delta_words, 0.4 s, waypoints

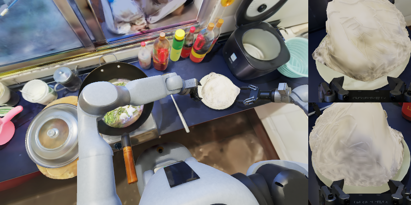R 492 827 298, -65 70 29, 40 0 92, 79. L 289 826 314, 71 69 14, 4 16 -99, 81. Camera 886, 0 96 29, 100 0 0

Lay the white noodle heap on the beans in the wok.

R left 17 up 1 away 2 tipaway 0 open 1 L right 3 down 1 near 1 tipaway 0 close 1
